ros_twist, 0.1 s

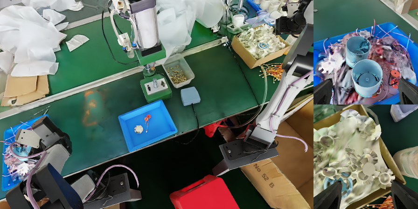R 415 -631 156, 46 -15 -88, -32 -95 0, 54. L 223 524 121, 28 85 -44, 95 -31 0, 71. Camera -110 30 809, 46 -3 -89, -26 -96 -10

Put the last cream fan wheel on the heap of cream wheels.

right_twist: {linear: {x: 0.000, y: 0.000, z: 0.000}, angular: {x: 0.00, y: 0.00, z: 0.00}}
right_gripper: {position: 0.053}
left_twist: {linear: {x: -0.004, y: 0.000, z: -0.003}, angular: {x: 0.00, y: 0.00, z: 0.00}}
left_gripper: {position: 0.072}
